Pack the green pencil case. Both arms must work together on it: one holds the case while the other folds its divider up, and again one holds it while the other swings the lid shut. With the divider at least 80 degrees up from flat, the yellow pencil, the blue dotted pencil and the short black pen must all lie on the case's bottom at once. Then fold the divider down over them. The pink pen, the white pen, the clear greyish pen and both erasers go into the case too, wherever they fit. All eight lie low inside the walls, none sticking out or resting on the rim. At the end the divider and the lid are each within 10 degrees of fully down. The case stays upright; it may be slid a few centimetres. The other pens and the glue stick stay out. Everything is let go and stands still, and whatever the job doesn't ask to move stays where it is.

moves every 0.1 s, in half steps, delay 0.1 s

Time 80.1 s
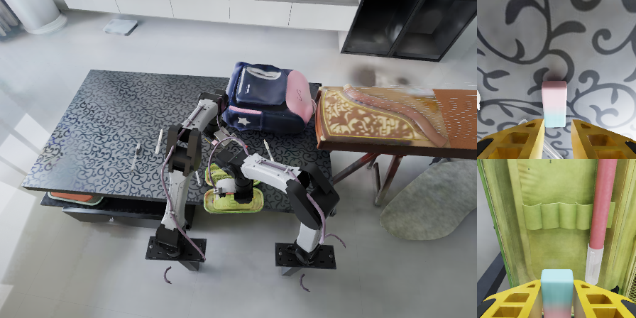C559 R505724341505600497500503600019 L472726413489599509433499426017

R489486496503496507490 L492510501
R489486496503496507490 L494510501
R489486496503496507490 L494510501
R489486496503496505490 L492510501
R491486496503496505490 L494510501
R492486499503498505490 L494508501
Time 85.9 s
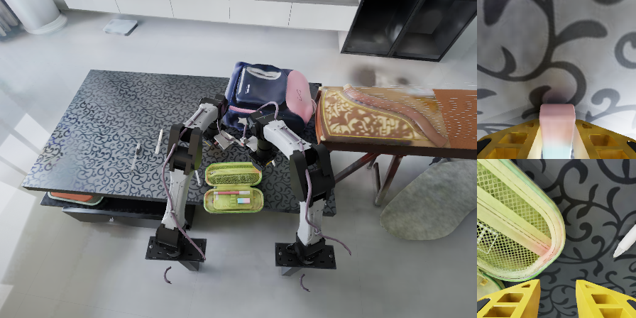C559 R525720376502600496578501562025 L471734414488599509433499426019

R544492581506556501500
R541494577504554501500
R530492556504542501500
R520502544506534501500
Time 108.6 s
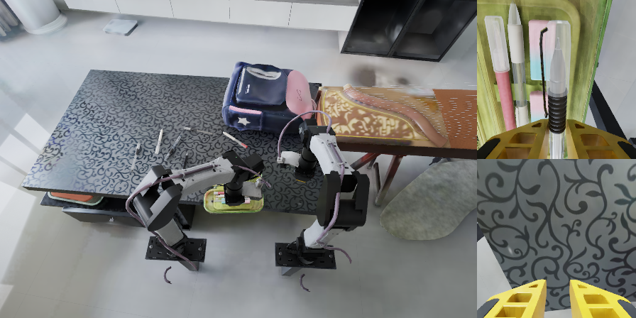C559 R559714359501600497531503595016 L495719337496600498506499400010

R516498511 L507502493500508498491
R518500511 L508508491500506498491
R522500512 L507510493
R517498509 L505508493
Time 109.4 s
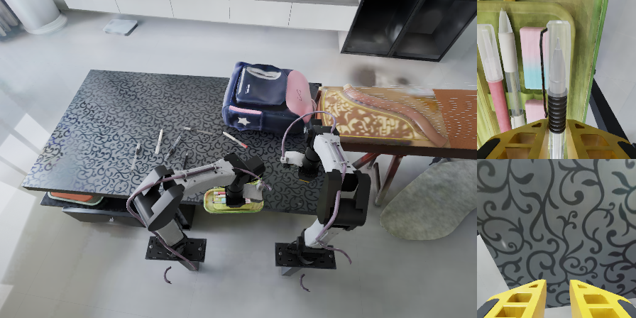C559 R562714359501600497531503595016 L496721336496600499504499400010

R506496509 L505498497
R504496509 L503498496
R503494507 L503498496
R501494506
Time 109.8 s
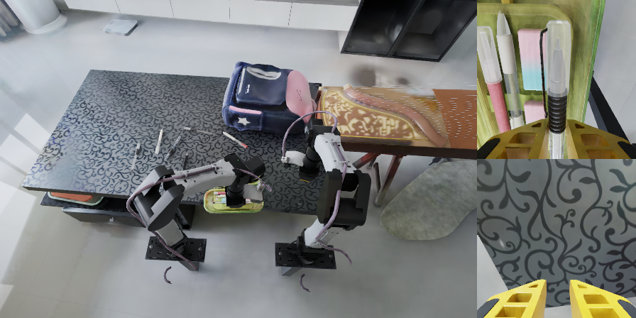C559 R563714360501600497532503595016 L496721336496600499503499400010

R501496504
hold
hold
hold
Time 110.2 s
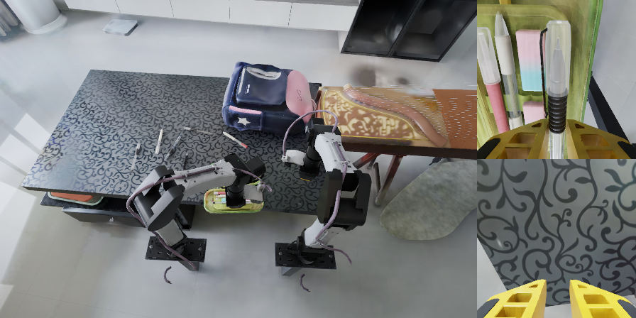C559 R563714360501600498532502595016 L497721335496600499503499400010

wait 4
L502500502
L500504502
L500510500
L498516500
L498518500
L498520500
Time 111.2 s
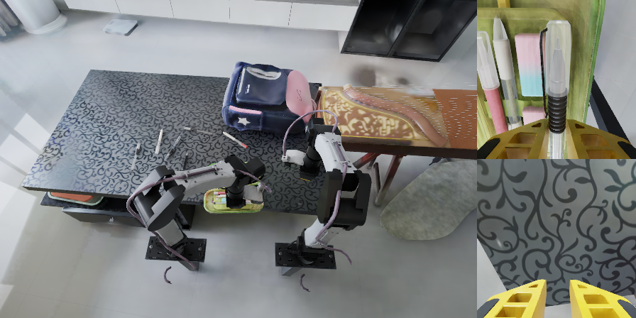C559 R563714360501600498532502595016 L497722336497600500503500400010

L498520500
L498522500
L496518497
L496522497
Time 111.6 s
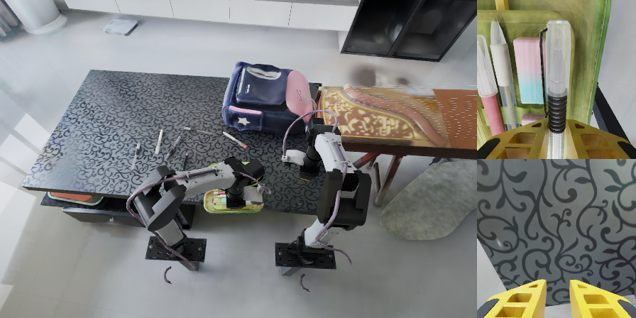C559 R563714360501600498532502595016 L497724336499600500503500400010

L496524497
L496522497
L494516497
L496512499
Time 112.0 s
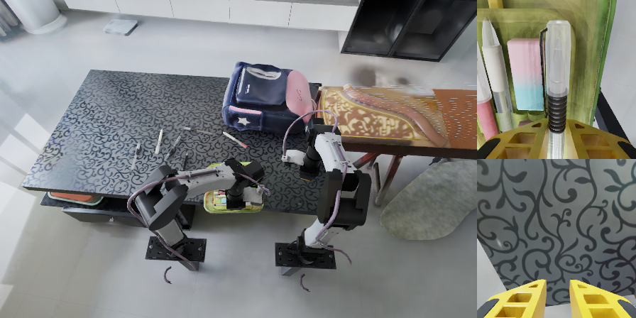C559 R563714360501600498532502595016 L497726336498600500502500400010

L498510500
L498510500
L498510500
L498506500
hold
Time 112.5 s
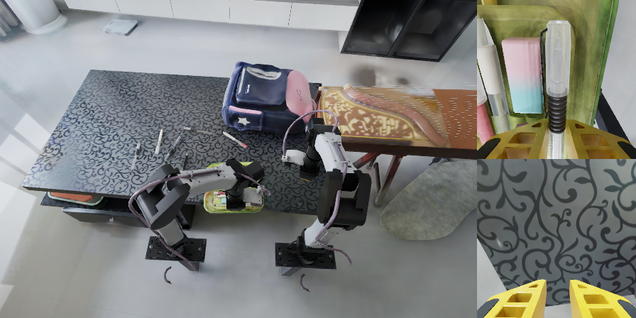C559 R563714360501600498532502595016 L497727335497600499502499400010

hold
hold
R476502508493508505538 L511486508505500495514
R454504518488516510538 L521470516508500489506
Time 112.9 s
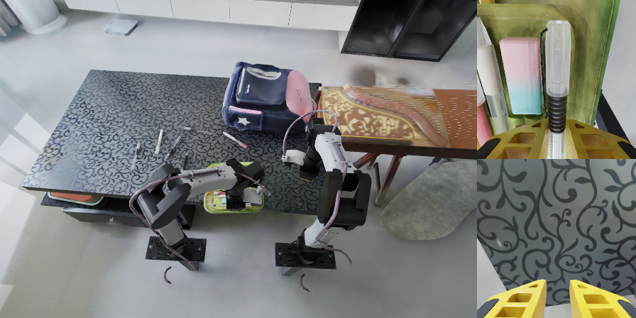C559 R563714361501600498532501595026 L497728335497600499502499400011

R442506520485520514519 L520440514508500489500
R436508515485520516500 L518410513508500489500
R439504511485520516500 L514392511508500489500
R443504510487520514500 L488412512508498479500
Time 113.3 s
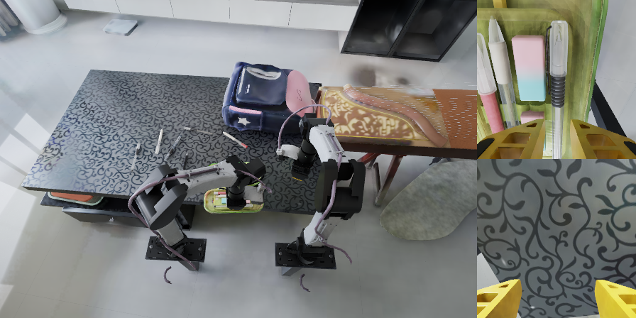C559 R557714365495600492539509592054 L497721336497600499502499400016

R443504510487520514500 L457440511505496470500
R444504508487520514500 L428460505502496468500
R455502504490516512500 L438478497498498477500
R455502502488516512500 L442486496500502476500
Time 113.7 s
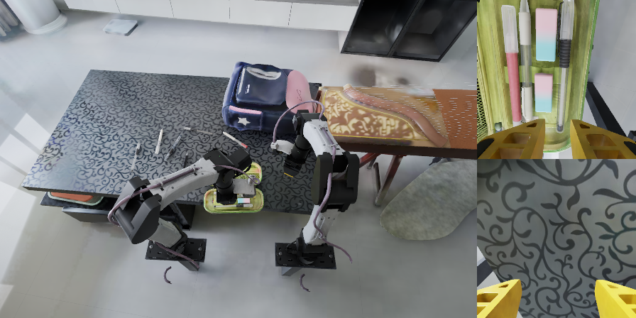C559 R550715368488599489545516588054 L490713337509600501506500400016

R453502504487516514500 L434488496499502473500
R448504509487518514500 L419486499502500468500
R457504502488514512500 L447484499503504474500
R453502502488516512500 L448492493503508472500
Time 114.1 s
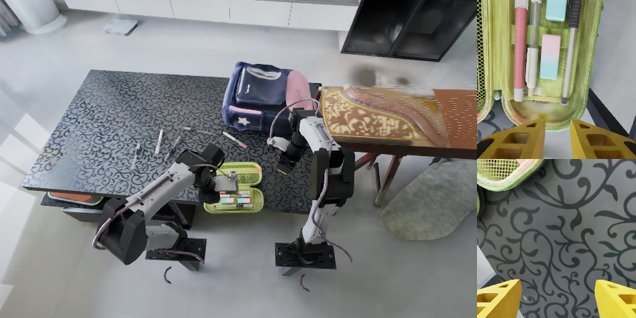C559 R545715370482597486550522584054 L478712338521598501512499401016

R446500504487516514500 L442500494504506466500
R444500506487518514500 L434500494506504465500
R440502507485518516500 L440506495509508461500
R440502507483520517500 L442514498512512457500
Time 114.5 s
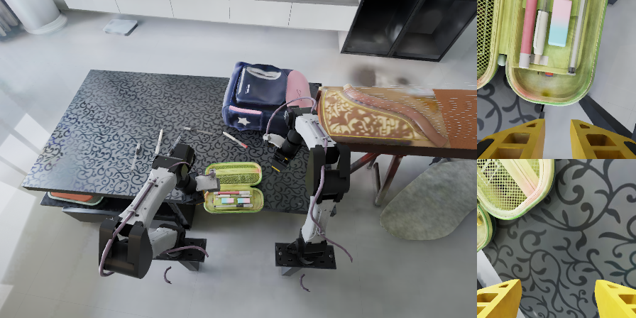C559 R538715373474595484555528579054 L464713338537593504518497402016

R442502508483518515500 L448518497511512459500
R438502507482522519500 L472532499515516462500
R433502508482524521500 L491546503517516464500
R447502501485518516500 L504532501515512474500
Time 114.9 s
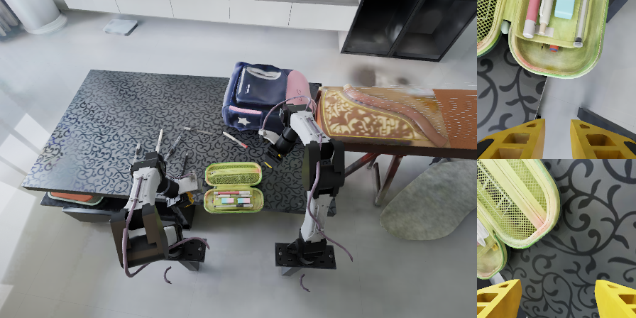C559 R531715376466592481559536573054 L456719338552585504518494402016

R449510501485516516500 L524522502513508476500
R451514503487516514500 L537514507512504478500
R450518507487516514500 L542516504506502477500
R457516502488514512500 L537510499502500480500
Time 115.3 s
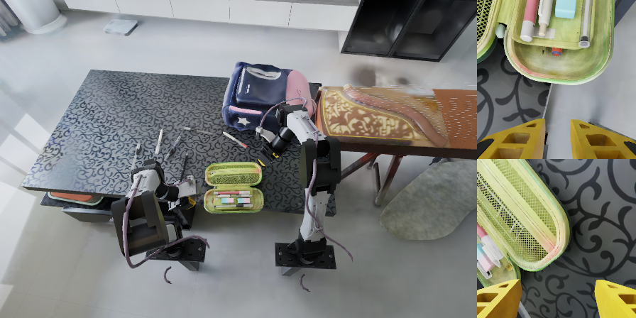C559 R526717377459589480561544566054 L458725339561579507513499401016

R464516499490512512500 L531504499499498484500
R468516498490512510500 L524500500499496486500
R471520493488510510500 L518500499498496487500
R474524487486508508500 L516500499498496489500
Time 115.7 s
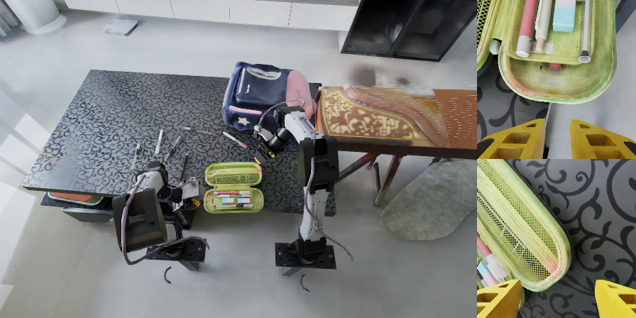C559 R522718380453586482563547562054 L462727339565575508512500401016

R477528484487506506500 L514498499497498491500
R479530480487502504500 L514498499497498491500
R482534476487502502500 L513498498499498492500
R484530475487500502500 L511498498499498494500
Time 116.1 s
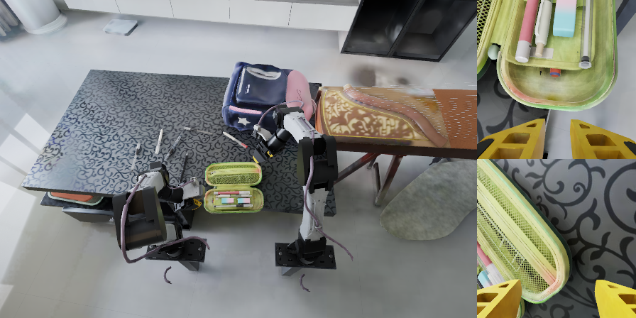C559 R521720382451585483563549560054 L463727339567574508512499401016

R487524473487500502500 L509496497499498494500
R486518475487500502500 L509496497499498496500
R488518475488500500500 L507496497499498496500
R488518475488500500500 L507496497
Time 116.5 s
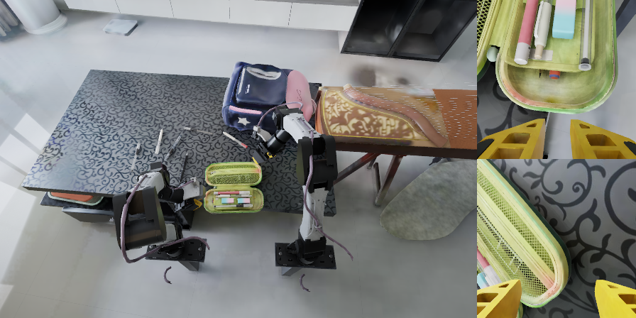C559 R520721381450585483563549560054 L463727339568573507512499401016

R488518475488500500500 L504496499
R489516480490500500500 L504496501
R494508487494500501500
R497502493
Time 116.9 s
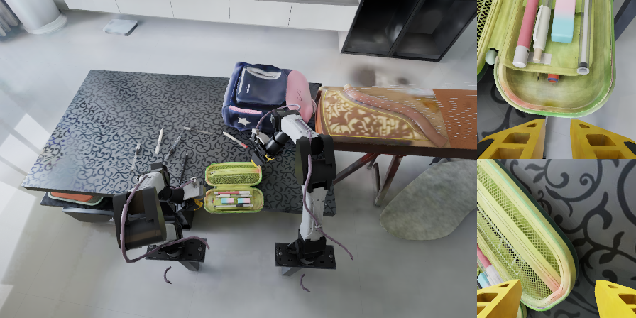C559 R519723379451584479563551558054 L464727339569572507513498401016

hold
hold
hold
hold
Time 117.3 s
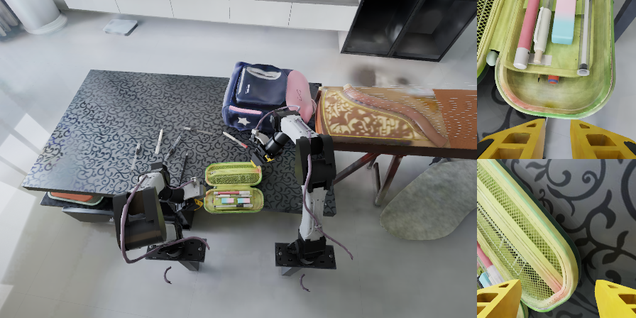C559 R519723378450584479563552557054 L464727339569572508513498401016

hold
hold
L498500500500500500540
L500500500500500500540
L500500500500500500540
